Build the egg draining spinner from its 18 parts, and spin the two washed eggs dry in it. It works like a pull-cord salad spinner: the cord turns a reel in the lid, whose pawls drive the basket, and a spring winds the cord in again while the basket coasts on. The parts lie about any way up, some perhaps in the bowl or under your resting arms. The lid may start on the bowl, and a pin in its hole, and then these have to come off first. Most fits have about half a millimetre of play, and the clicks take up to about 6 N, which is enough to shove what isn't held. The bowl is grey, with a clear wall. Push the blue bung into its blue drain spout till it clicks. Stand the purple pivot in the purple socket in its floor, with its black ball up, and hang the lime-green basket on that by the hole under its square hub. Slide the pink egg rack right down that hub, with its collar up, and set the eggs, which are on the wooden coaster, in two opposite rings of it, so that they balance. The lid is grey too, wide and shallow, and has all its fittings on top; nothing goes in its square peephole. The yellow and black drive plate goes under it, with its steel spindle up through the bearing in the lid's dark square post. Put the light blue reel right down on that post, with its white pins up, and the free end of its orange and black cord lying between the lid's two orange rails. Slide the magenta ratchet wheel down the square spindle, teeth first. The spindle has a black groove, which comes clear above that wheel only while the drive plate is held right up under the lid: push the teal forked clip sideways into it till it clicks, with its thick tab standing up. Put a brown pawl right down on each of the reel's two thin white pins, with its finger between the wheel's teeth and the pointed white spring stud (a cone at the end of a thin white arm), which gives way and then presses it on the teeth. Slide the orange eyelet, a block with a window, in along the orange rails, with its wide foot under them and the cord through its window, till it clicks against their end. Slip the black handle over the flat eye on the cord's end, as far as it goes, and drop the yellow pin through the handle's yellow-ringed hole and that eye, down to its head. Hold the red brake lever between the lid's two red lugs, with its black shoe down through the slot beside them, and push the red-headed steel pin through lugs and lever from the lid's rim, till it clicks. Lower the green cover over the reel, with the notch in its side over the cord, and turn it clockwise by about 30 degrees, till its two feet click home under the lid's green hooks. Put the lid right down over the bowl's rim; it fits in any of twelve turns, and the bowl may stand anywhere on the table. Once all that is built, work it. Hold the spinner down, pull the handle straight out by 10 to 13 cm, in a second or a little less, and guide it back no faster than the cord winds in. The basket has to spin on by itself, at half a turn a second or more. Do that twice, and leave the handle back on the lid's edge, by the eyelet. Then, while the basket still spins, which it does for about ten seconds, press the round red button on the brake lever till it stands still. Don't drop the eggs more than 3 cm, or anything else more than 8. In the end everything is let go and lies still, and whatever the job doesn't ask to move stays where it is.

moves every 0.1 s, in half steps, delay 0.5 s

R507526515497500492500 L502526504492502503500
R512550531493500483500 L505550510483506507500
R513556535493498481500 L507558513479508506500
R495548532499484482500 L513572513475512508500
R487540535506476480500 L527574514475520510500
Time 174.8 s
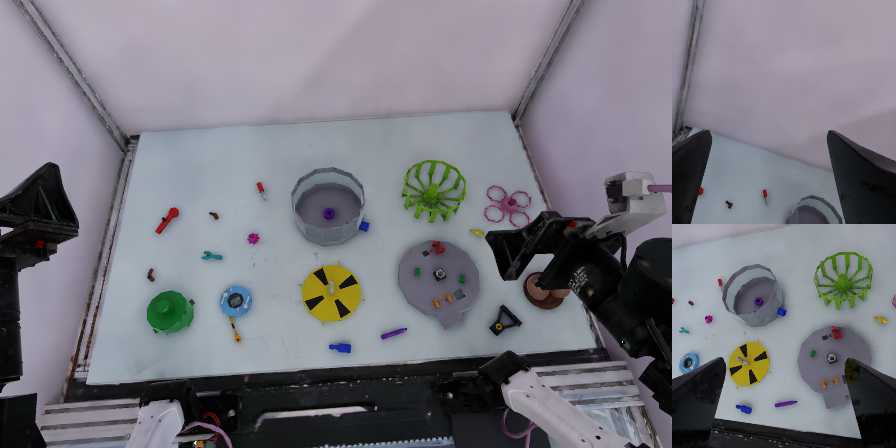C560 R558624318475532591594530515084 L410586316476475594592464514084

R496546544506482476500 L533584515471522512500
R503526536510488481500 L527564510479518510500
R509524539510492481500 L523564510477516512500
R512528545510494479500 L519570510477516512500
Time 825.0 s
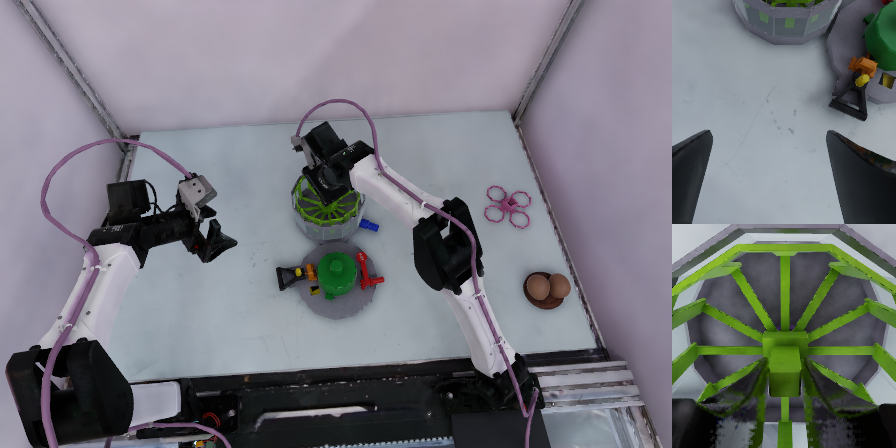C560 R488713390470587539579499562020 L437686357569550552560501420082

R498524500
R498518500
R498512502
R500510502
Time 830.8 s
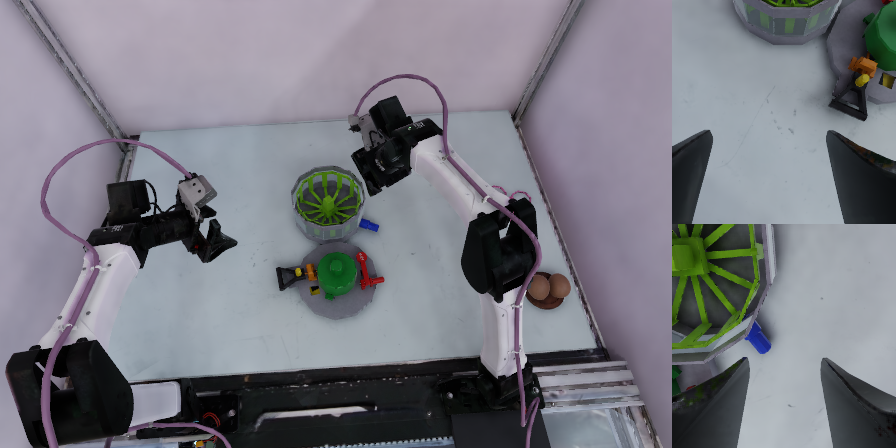C560 R520698389474589537583500556048 L437686357569550552560501420083

R555478510512496503500
R561476517512496503500
R563478515512496503500
R575482512510496503500
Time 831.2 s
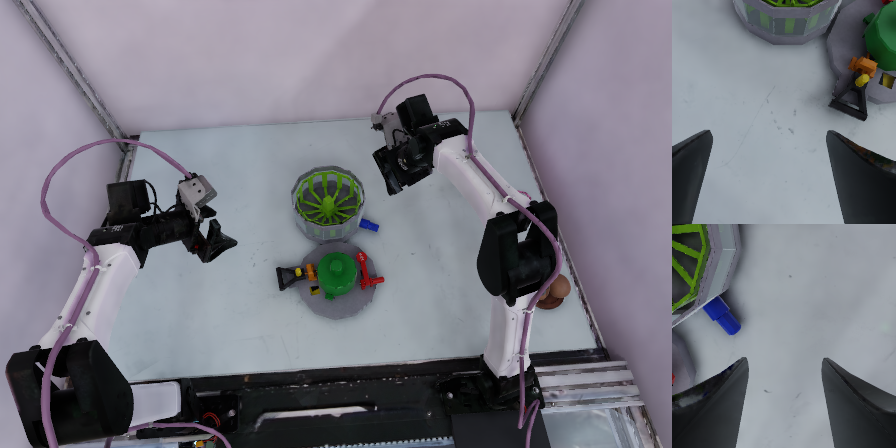C560 R531698389475589538584501554052 L437686357569550552560501420083

R555482510510496503500
R563480513512496503500
R563480509510494503500
R576482508510494503500
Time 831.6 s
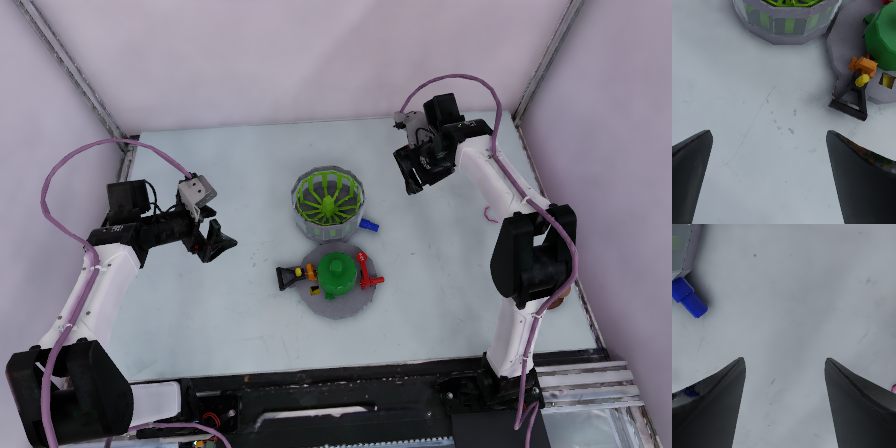C560 R543697390475589538585500553054 L437686357569550552560501420083

R557482509510494503500
R564484505508496501500
R564486501506494500500
R572488500506494502500
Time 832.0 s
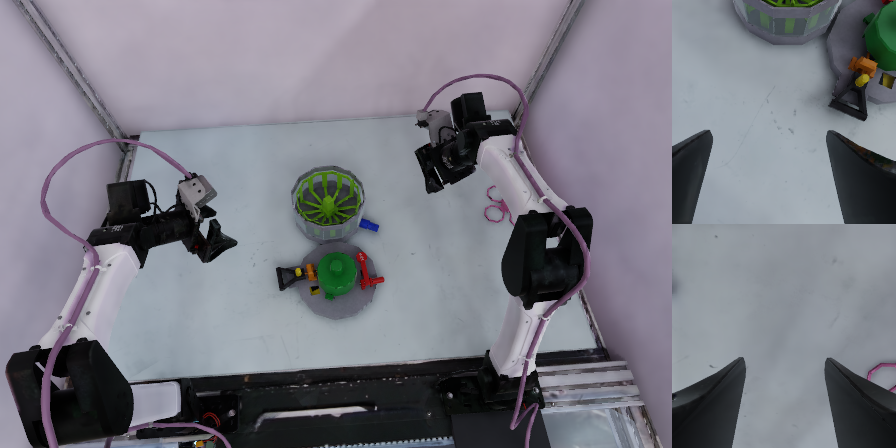C560 R554697390476589539586500551054 L437686357569550552560501420083

R554488498504494502500
R564496501504496502500
R562504503504494500500
R570510506504494502500
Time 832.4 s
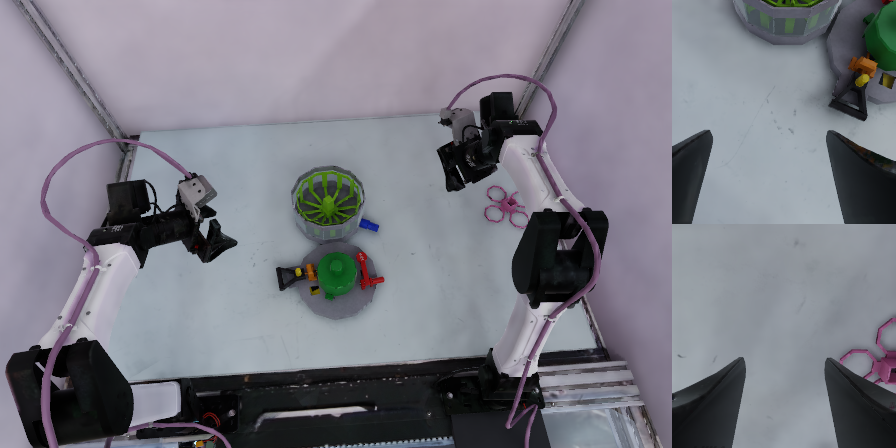C560 R566697392476588541587500550054 L437686357569550552560501420083

R552512504504494502500
R558528507
R555544509500494502500
R561560509498494502500
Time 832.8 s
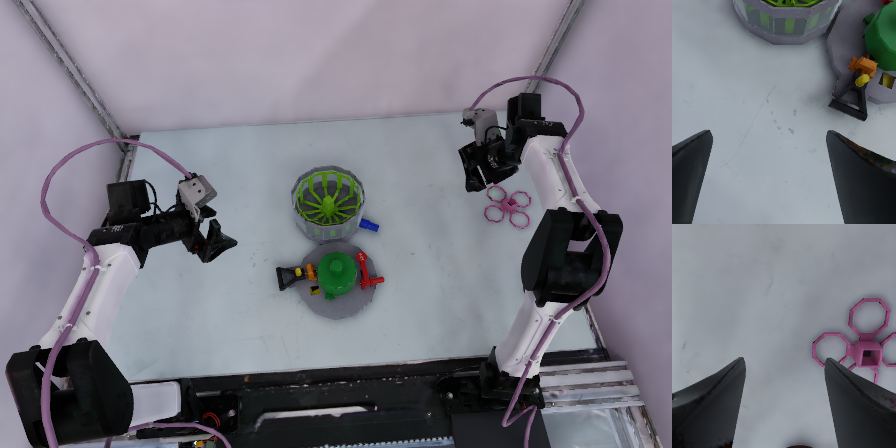C560 R578697391477588543587499548054 L437686357569550552560501420083

R545556512498494502500
R549558512
R543554514504494502500
R541554513504494502500
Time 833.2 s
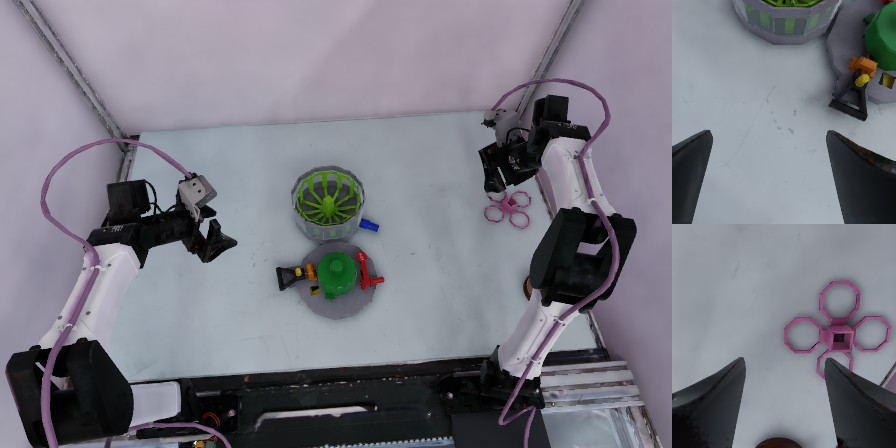C560 R588697391478587545588498547054 L437686357569550552560501420083

R535556515504494504500
R533550515
R525544514502496504500
R519538514502496502500
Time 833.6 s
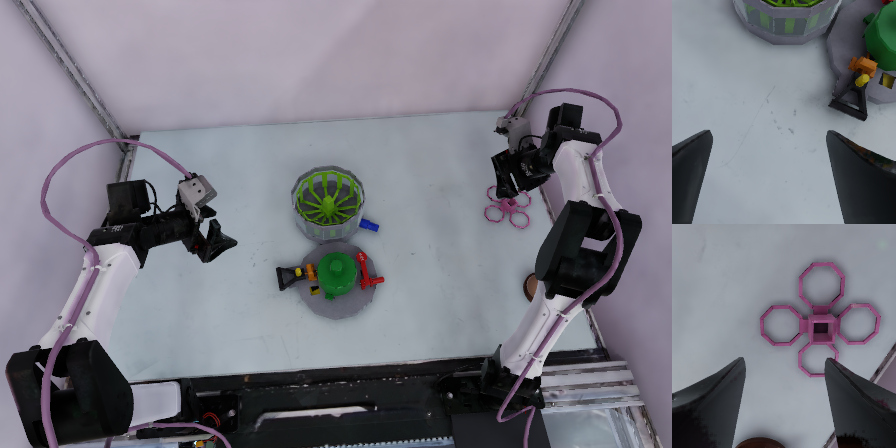C560 R597703390479588543588499547054 L437686357569550552560501420083

R515534511502496502500
R513532513504496502500
R513530511504496504500
R515534509502496504500
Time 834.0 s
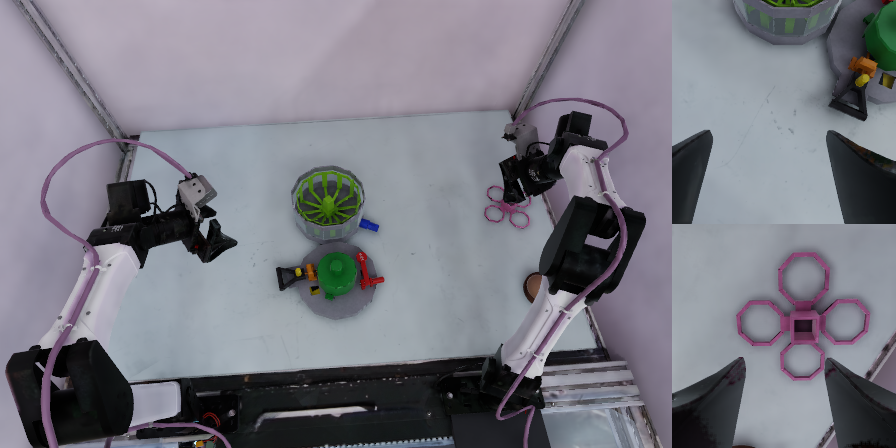C560 R602708391478587543588499547054 L437686357569550552560501420083

R513534509500496504500
R507532509
R501524510502496504500
R499516512504496502500
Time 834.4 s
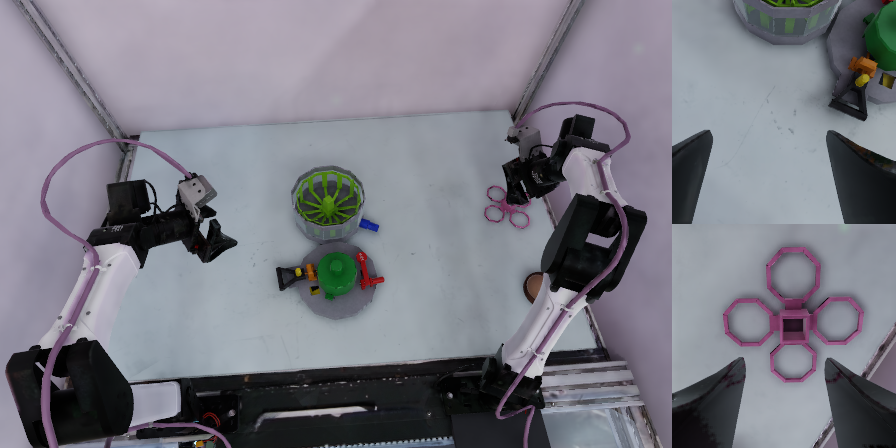C560 R605711391479587544588498547054 L437686357569550552560501420083

R499514512504496502500
R499514510504496502500
R499516508
R500514504
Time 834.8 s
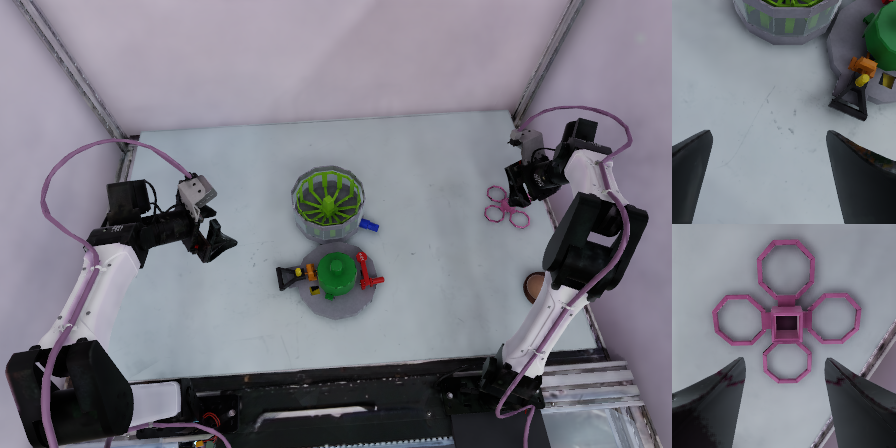C560 R607713391478588543588499547054 L437686357569550552560501420083

R500512500
R500506498
hold
hold
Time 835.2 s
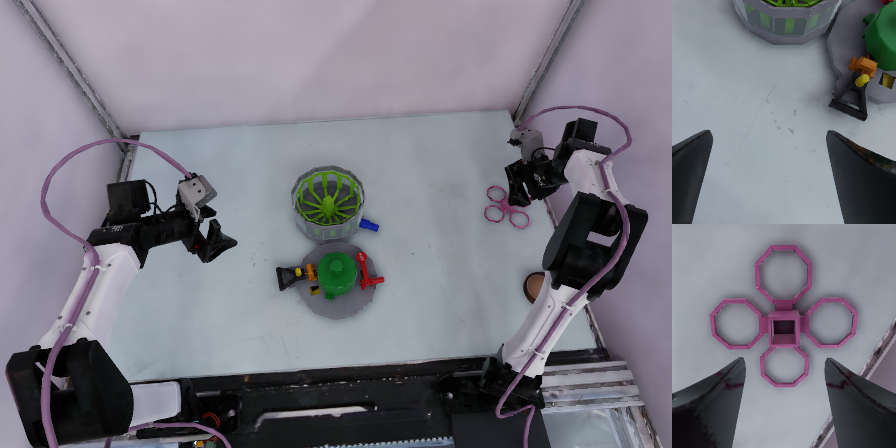C560 R607713392478587544588498548054 L437686357569550552560501420083

hold
R494508502
R490520505498498502500
R487530509
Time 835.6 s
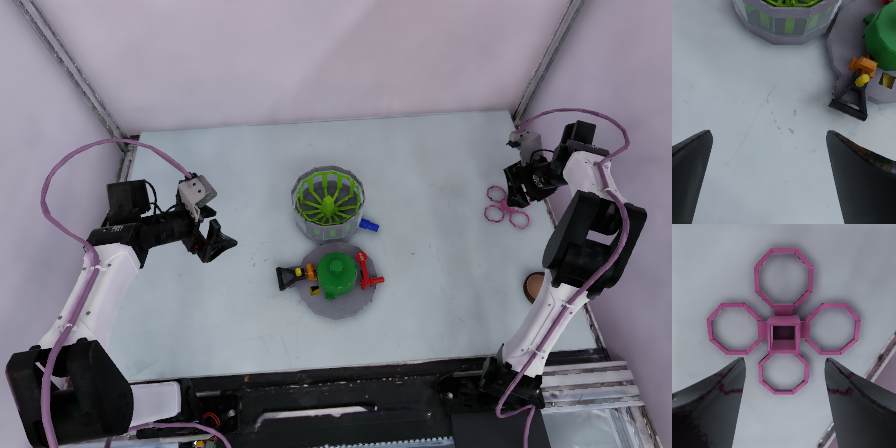C560 R607715392477587544587499549054 L437686357569550552560501420083

R487532511
R491524509
R489518509
R489514513
R487514511
R485518509
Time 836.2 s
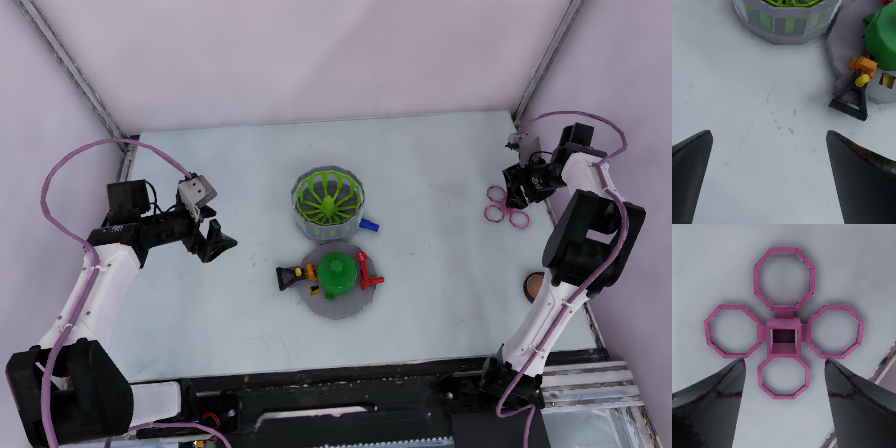C560 R607718393476587544587500549054 L437686357569550552560501420083

R483518509
R483516509
R483516511
R481512509
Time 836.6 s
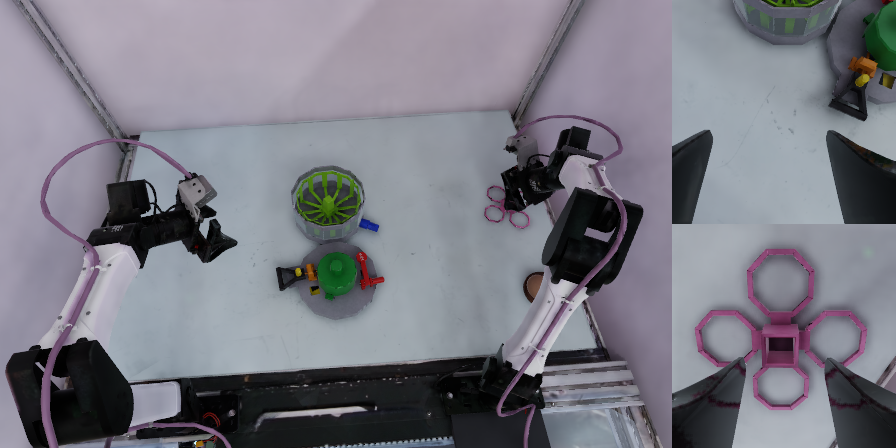C560 R607721393476587544587499549054 L437686357569550552560501420083

R481508507
R484504505
R484502505
R484502505
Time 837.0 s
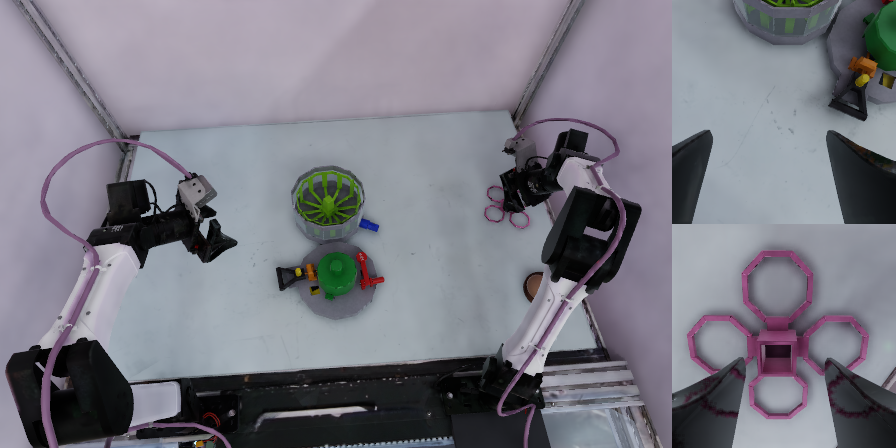C560 R607723394476587544587499549054 L437686357569550552560501420083

R484502505
R486502503
R492502501
hold
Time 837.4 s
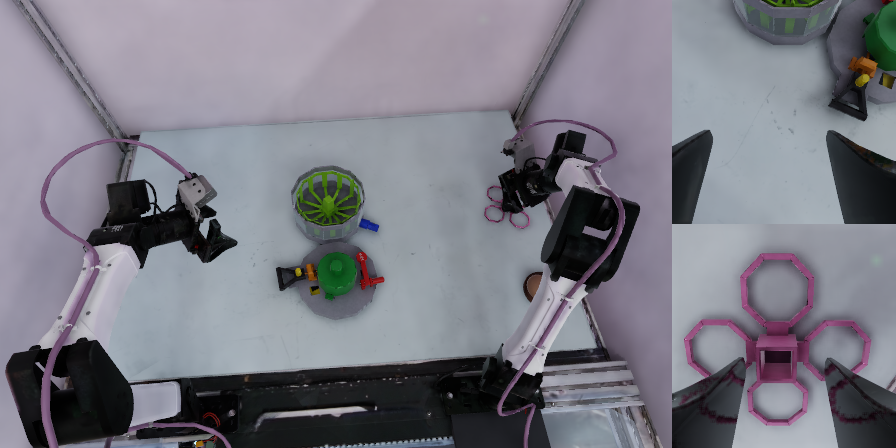C560 R607724394476586544587499549054 L437686357569550552560501420083

hold
hold
hold
hold
hold
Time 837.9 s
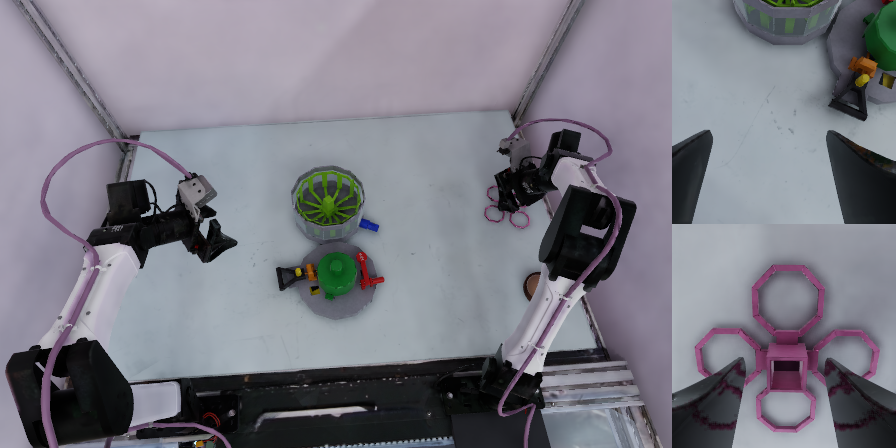C560 R605725395475586544587500550054 L437686357569550552560501420083

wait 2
R504500500500502498460
R506500500502502498460
R506500500502502498471
R504500500502502498489
R504500498500502500489
R502500498500502500489
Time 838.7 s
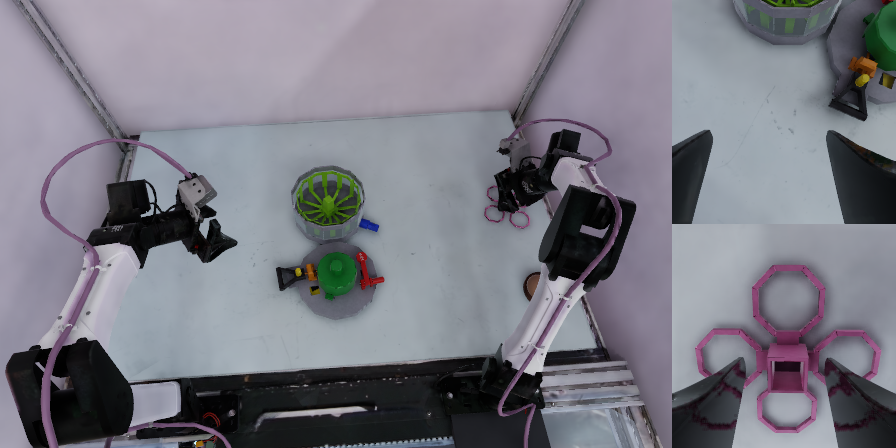C560 R605725395475587544587500549049 L437686357569550552560501420083

hold
R502488498
R504478496
R500458496
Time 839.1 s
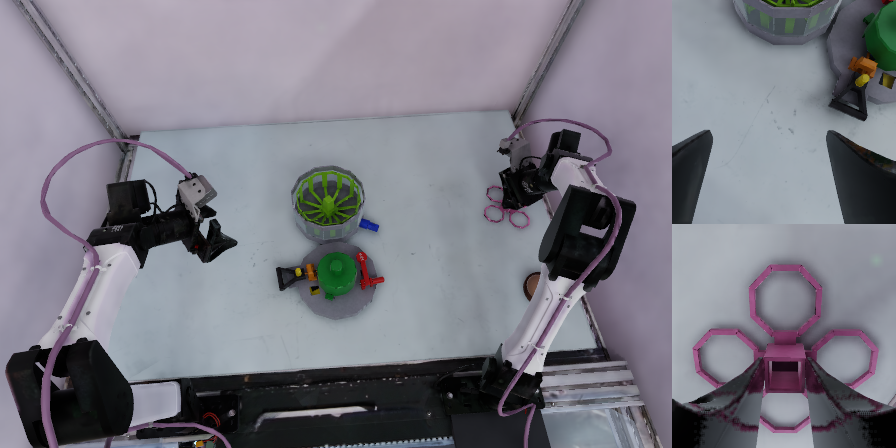C560 R605725395476587544587500549026 L437686357569550552560501420083

R498438498
R482406497
R470374496502498498490
R448342500
R450358500506496498490
R438350499506496500490
R418370491
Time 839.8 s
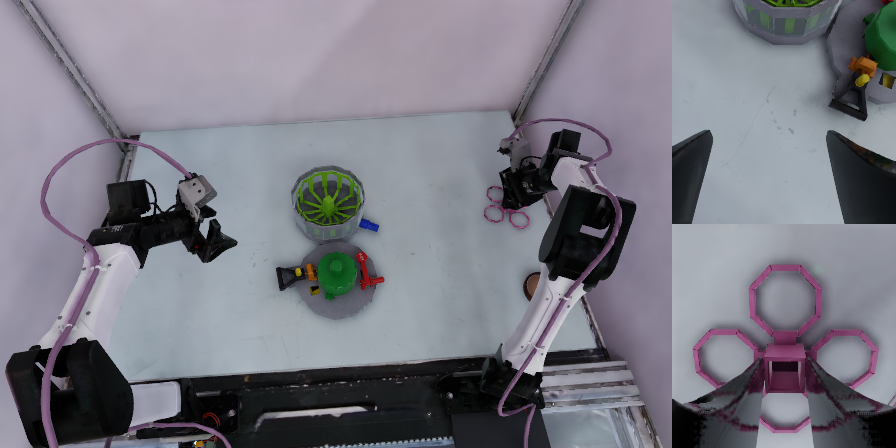C560 R605724395476587543588501548026 L437686357569550552560501420083

R395378483500496502490
R379398482
R379414484502494502490
R393430485
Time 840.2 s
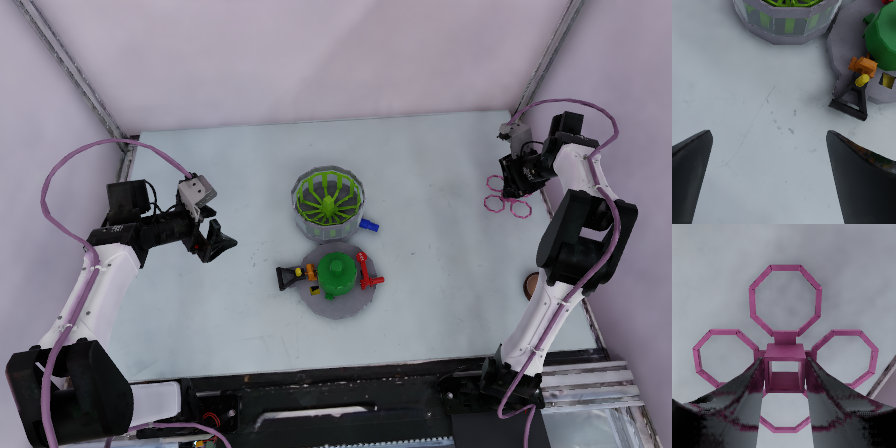C560 R600711395476587544587499549026 L437686357569550552560501420083

R435448487
R435458485
R429462484502502500490
R411464485504500500490
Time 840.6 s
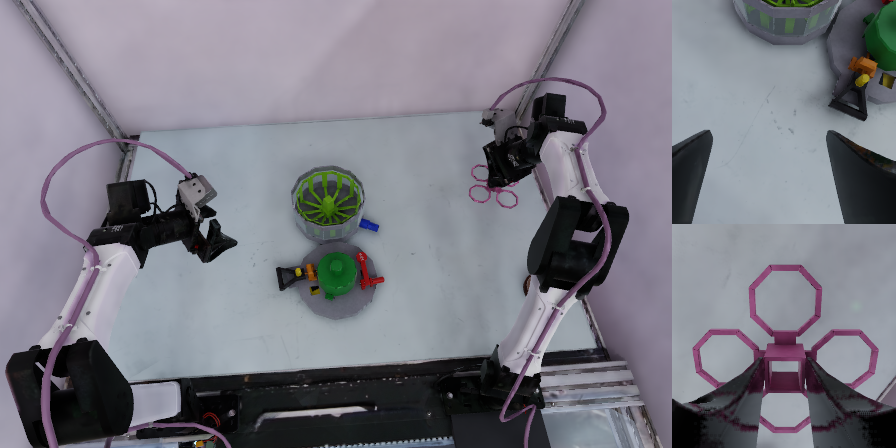C560 R586700395474587542585500552026 L437686357569550552560501420083

R424460492506498500490
R424458496508498501490
R428456498510500501490
R416456499510500501490
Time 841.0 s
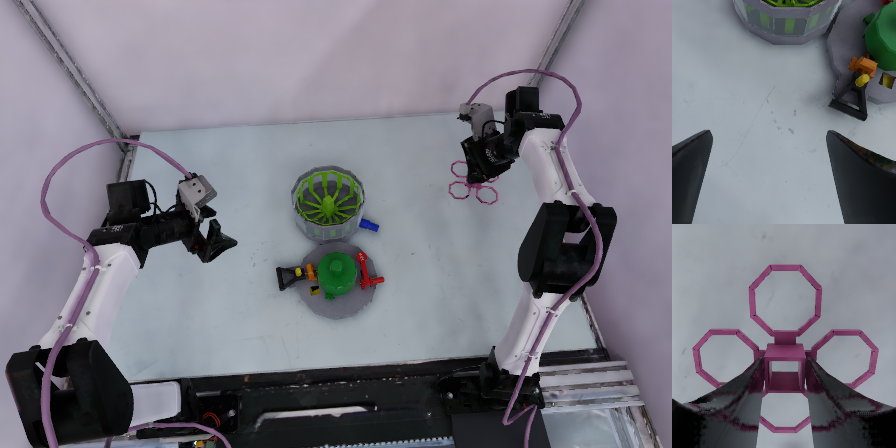C560 R574697395474587541585501552026 L437686357569550552560501420083

R428456500512498501490
R424456498512498503490
R426458500512500503490
R414458499510500503490
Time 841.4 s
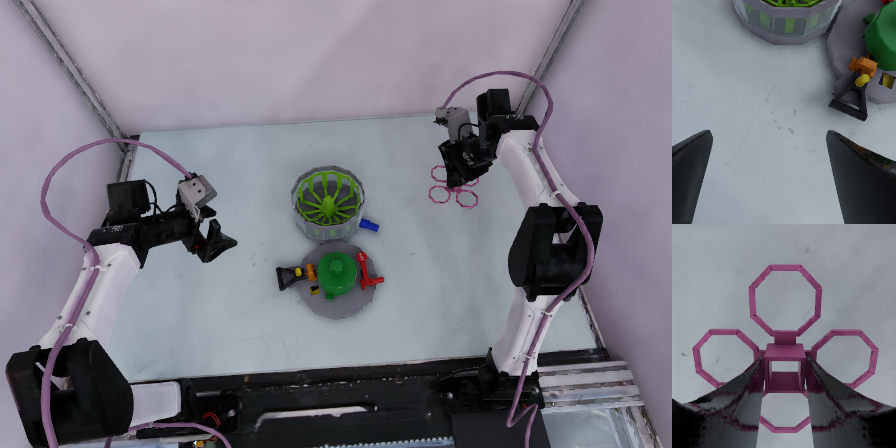C560 R563698393473589538584503554026 L437686357569550552560501420083

R428458500510500503490
R424458502510498503490
R425458508510500503490
R411456511512500503490
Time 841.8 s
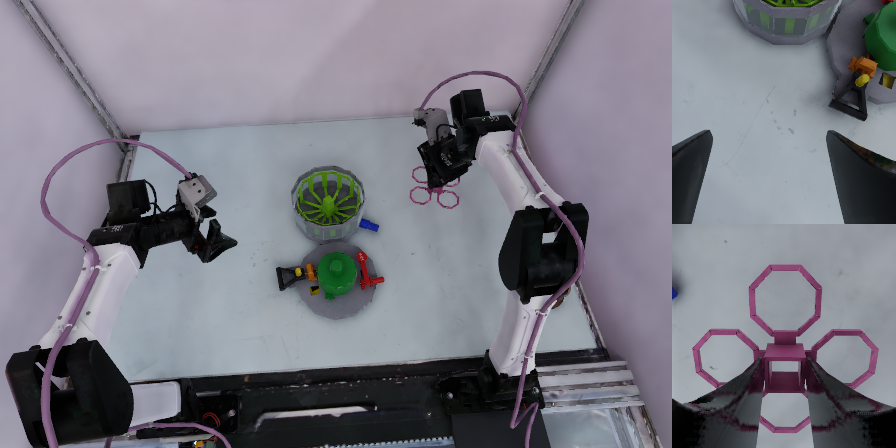C560 R551698392472588537583502556026 L437686357569550552560501420083

R425462512510500503490
R421476508506498502490
R423484508
R413482509
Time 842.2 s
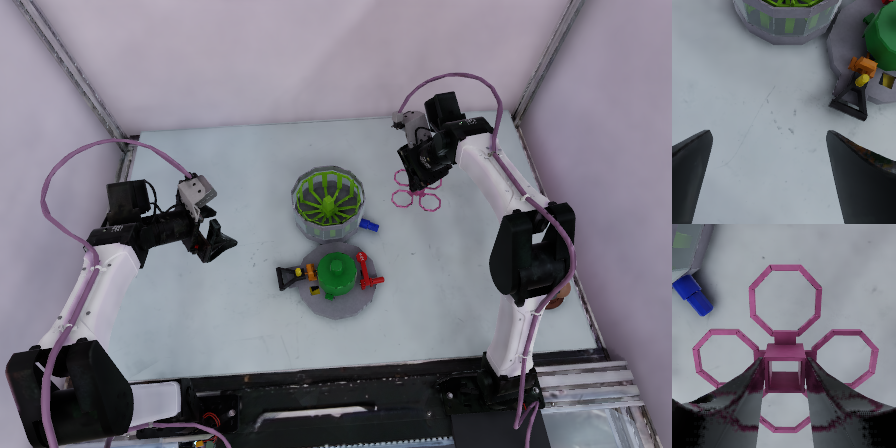C560 R540697390472589537582503557026 L437686357569550552560501420083

R427480504
R424478500504498502490
R426480498
R416478501
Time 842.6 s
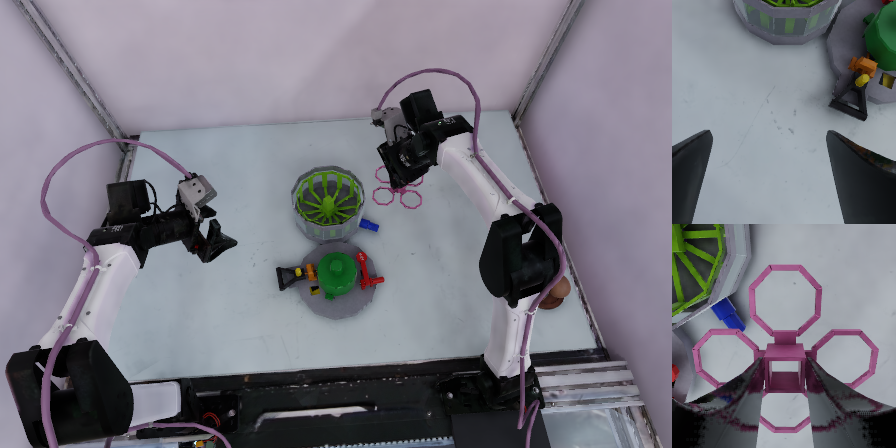C560 R529694390470587539581502559026 L437686357569550552560501420083

R430482496
R429488490498498500490
R429490488
R420486496500500498490
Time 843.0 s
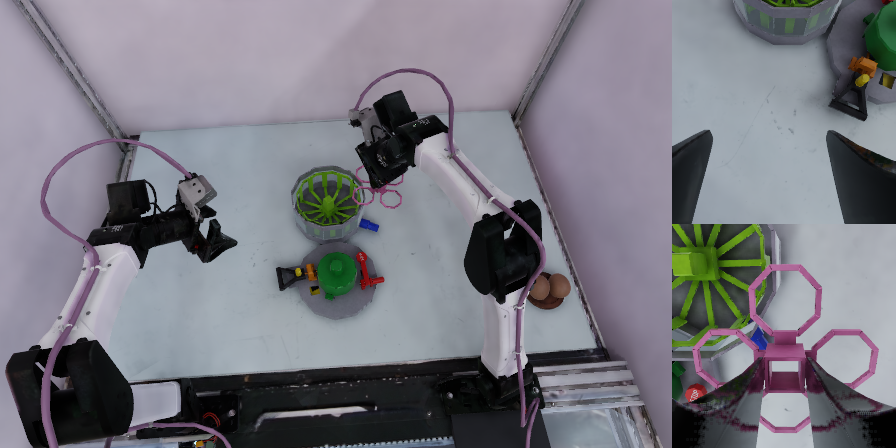C560 R517694391469587539580502560026 L437686357569550552560501420083

R434488493
R441496485498498498490
R453500486
R456498492
